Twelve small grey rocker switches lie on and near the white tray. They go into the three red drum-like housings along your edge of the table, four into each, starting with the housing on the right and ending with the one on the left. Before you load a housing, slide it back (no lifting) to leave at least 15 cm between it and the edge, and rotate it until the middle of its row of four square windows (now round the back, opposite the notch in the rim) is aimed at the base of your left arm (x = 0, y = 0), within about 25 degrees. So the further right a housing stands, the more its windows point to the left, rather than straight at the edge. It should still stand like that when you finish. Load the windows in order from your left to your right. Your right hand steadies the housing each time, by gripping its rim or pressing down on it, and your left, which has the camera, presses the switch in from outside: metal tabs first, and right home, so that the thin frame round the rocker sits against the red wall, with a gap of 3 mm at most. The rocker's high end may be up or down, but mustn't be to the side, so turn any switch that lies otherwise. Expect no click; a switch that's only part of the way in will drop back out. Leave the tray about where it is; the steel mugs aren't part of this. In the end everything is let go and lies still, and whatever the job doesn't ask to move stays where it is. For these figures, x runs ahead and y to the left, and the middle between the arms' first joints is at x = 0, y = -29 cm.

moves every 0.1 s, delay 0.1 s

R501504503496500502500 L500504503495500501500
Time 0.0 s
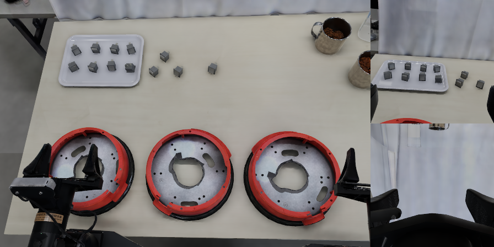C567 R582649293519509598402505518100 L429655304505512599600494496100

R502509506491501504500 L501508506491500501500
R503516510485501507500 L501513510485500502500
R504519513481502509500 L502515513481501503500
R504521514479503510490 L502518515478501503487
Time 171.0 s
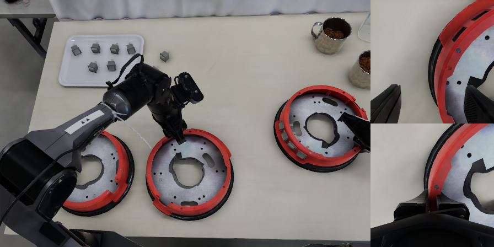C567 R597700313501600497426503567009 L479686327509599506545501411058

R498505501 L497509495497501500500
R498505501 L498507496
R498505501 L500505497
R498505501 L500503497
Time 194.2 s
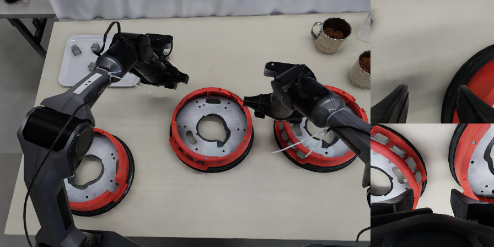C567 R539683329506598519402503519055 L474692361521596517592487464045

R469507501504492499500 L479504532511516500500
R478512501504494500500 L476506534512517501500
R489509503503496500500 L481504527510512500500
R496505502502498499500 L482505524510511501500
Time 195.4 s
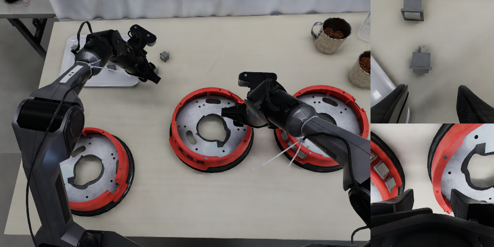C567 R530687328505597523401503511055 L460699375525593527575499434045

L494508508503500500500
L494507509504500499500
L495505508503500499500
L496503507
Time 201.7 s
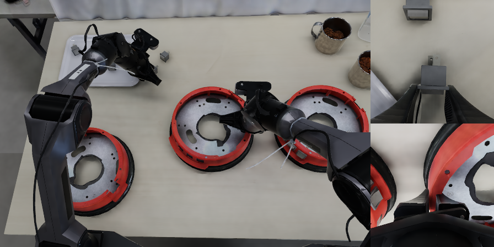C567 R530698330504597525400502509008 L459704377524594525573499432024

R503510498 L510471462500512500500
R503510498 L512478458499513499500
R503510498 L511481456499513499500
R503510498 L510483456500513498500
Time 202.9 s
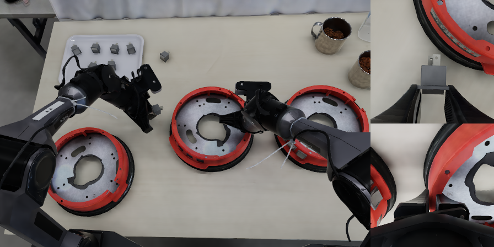C567 R530698330504597525400502509008 L465691334533594511541496409024

R503510498 L502496462501510498500
R503510498 L503501465501509498500
R503510498 L503505468502508498500
R503510498 L503507471502507498500
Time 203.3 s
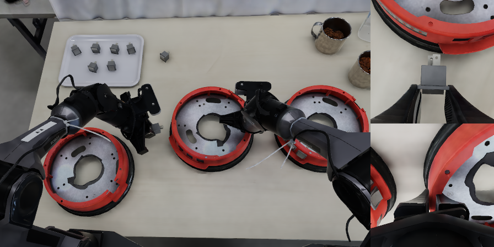C567 R529698330504597525400502509008 L465692322535593507531496405024

R503510498 L502506477502506498500
R503510498 L502502487501504498500
R503510498 L505503495
R503510498 L506506499
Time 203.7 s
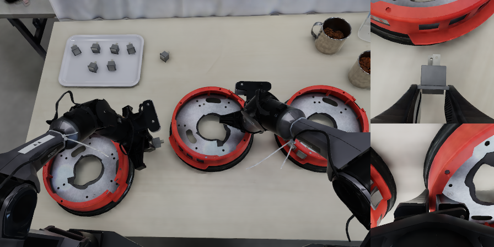C567 R529698330504597525400502509008 L465694316536593506526496404024

R503510498 L507508500
R503510498 L506510499
R503510498 L505510499
R503510498 L505510499
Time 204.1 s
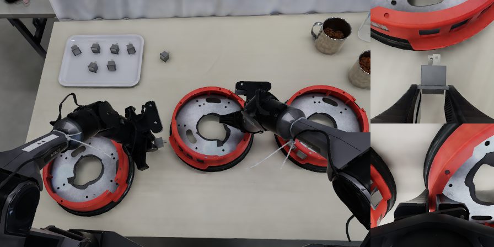C567 R529698330504597525400502509008 L467696317537593507526497404024

R503510498 L506507499
R503510498 L507504500
R503510498 L506502499
R503510498 L504501500
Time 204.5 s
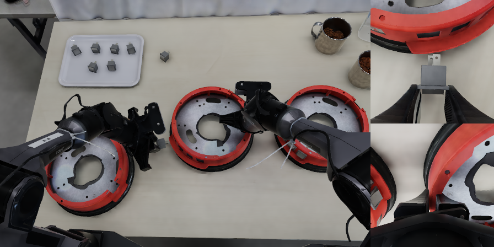C567 R529698330504597525400502509008 L468698317537593507525497403024

R503510498 L503500501
R503510498 L503499501
R503510498 L503499501
R503510498 L503499501
R503510498 L503500501
R503510498
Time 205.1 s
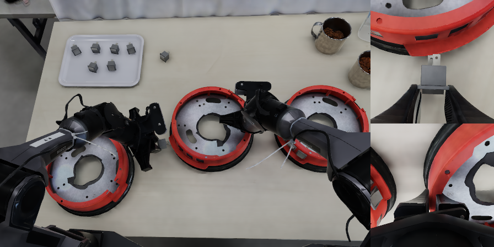C567 R529698330504597525400502509008 L469698317537593507525497403024

R503511498
R503510498
R503510498
R503510498
R503510498
R503510498 L502500502502500502500
R503510498 L504500504503500503500
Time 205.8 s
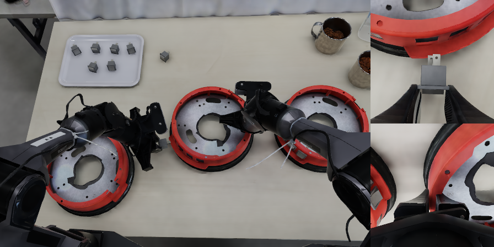C567 R529698330504597525400502509008 L469698317537593507526497403024

R503510498 L502500504502500503500
R503510498 L502500505502500503500
R503510498 L502501505503500504500
R503510498 L501501504502501503500
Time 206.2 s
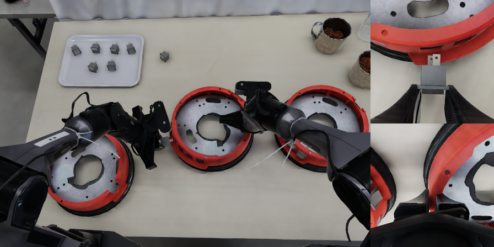C567 R529698330504597525400502509008 L471698319534593509527500404024

R503510498 L500501502
R503510498 L498500501
R503510498
R503510498
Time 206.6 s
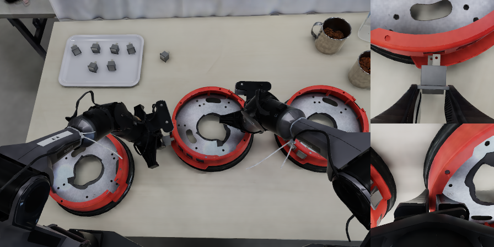C567 R529698330504597525400502509008 L471698319533594510527501404024

R503510498
R503510498
R503510498
R503511498
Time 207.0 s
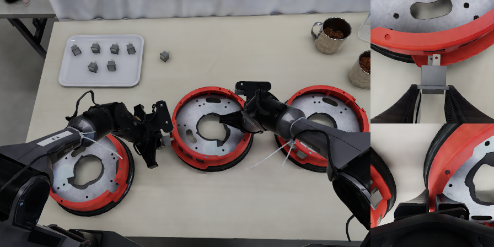C567 R529698330504597525400502509008 L471698319533594510526501403024

R503510498
R503510498
R503510498
R503510498
R503511498 L501499501
R503510498 L502499501
R503510498 L503499501
R503510498 L504500501
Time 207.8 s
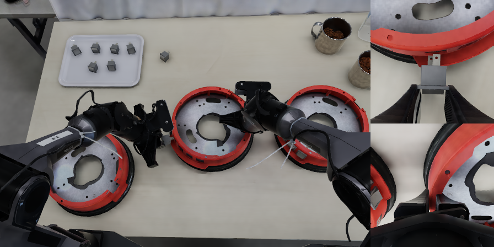C567 R529698330504597525400502509008 L471698320533594511526502404024

R503510498 L504501500
R503510498 L505501500500501501500
R503510498 L505503499
R503510498 L506504498
